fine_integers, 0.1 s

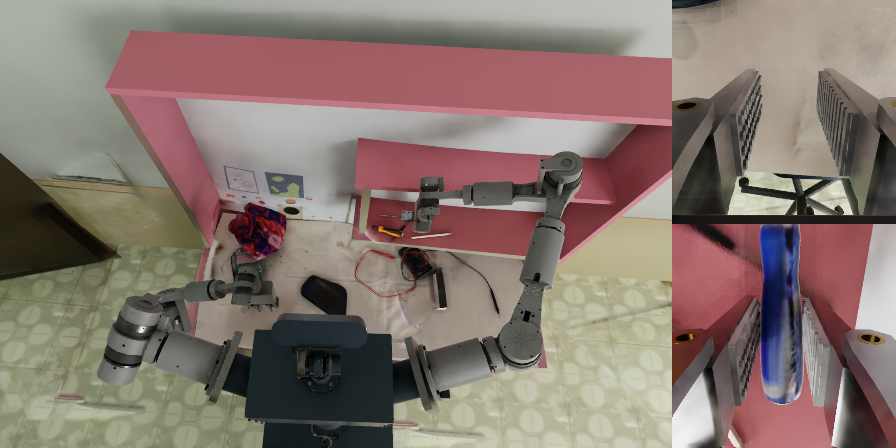R 487 -276 251, 42 -9 -90, 90 -10 43, 21. L 228 214 85, 1 0 -100, 4 -100 0, 29. Camera -163 -26 1438, 47 1 -89, 3 -100 0
48697,-27646,25068,20622,18334,3733,2121,22817,21444,8511,31398,703,84,2876

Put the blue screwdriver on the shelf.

49425,-27666,23844,20582,18389,3750,1088,22811,21451,8489,31390,713,82,2970
